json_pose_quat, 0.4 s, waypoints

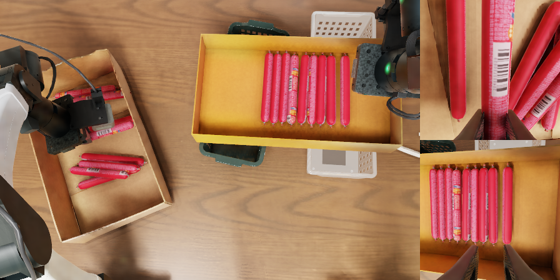R 387 -186 255, 34 16 -93, -4 -98 -18, 21. L 325 328 81, -6 -19 -98, -94 -31 12, 16. Camera 144 -3 875, 21 9 -97, 2 -100 -9
{"right": {"position": [0.387, -0.186, 0.255], "rotation": [0.086, -0.981, 0.037, -0.170], "gripper": 0.021}, "left": {"position": [0.325, 0.328, 0.081], "rotation": [0.094, 0.809, -0.580, 0.030], "gripper": 0.016}}

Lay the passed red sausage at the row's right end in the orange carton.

{"right": {"position": [0.390, -0.150, 0.255], "rotation": [0.140, -0.978, 0.043, -0.148], "gripper": 0.020}, "left": {"position": [0.331, 0.311, 0.142], "rotation": [0.129, 0.839, -0.527, 0.048], "gripper": 0.009}}
